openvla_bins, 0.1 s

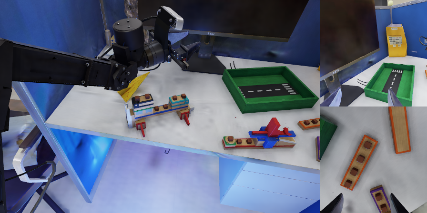R 567 -2 606, 13 59 80, 64 57 -52, 54. L 82 -182 541, 85 -42 32, 52 70 -49, 53. Camera 536, 3 -71 -71

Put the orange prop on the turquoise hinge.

139 132 129 129 126 122 156 128 128 128 128 128 128 156
